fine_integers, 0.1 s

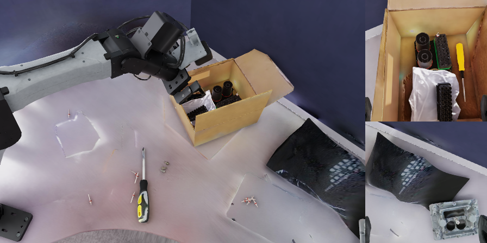R 270 -447 299, 45 -1 -89, -2 -100 1, 98. L 439 11 159, 42 -52 -74, -78 -63 0, 98. Camera -24 -103 811, 46 14 -88, 29 -96 0
27025,-44654,29877,30445,-251,7322,9820,43890,1074,15931,24152,-11521,9231,9779

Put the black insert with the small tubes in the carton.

27019,-44632,29884,30450,-235,7326,9820,43892,1179,16540,24086,-11476,9410,9820
